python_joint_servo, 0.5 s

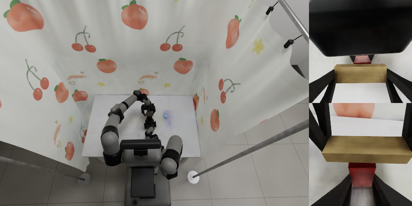R joints 36 11 -24 -116 -10 12 11, 412 -24 24, 92 16 -36, 17 -99 0, 28. L joints -51 1 -58 -45 -33 -52 -78, 425 -25 84, -30 -5 -95, -12 99 -1, 71. Camera -199 -46 1370, 50 -2 -87, -2 -100 1
right.servo_j([0.626, 0.196, -0.425, -2.019, -0.180, 0.202, 0.196])
right.gripper.move(0.028)
left.servo_j([-0.890, 0.024, -1.019, -0.789, -0.581, -0.910, -1.365])
left.gripper.move(0.071)

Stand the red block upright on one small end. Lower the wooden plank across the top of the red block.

right.servo_j([0.627, 0.198, -0.425, -2.021, -0.182, 0.217, 0.199])
right.gripper.move(0.017)
left.servo_j([-0.870, 0.022, -1.021, -0.777, -0.607, -0.906, -1.350])
left.gripper.move(0.060)
